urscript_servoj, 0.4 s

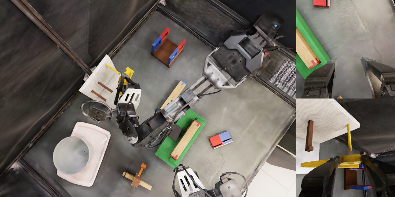R joints -11 44 -31 -60 102 52, 271 -42 164, 76 -49 -42, 5 -61 79, 36. L joints -14 5 18 -4 48 12, -119 59 119, -15 -28 -95, -90 44 1, 44. Camera 97 35 766, 12 -14 -98, -77 -64 0
servoj([-0.1885, 0.7619, -0.5366, -1.0493, 1.7849, 0.9030]) # right
rq_move(112) # right
servoj([-0.2495, 0.0839, 0.3200, -0.0772, 0.8436, 0.2125]) # left
rq_move(82) # left

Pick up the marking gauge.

servoj([-0.0824, 0.5940, -0.2789, -0.9413, 1.7394, 1.1448]) # right
rq_move(255) # right
servoj([-0.2772, -0.0250, 0.4550, -0.0624, 0.8946, 0.1518]) # left
rq_move(83) # left
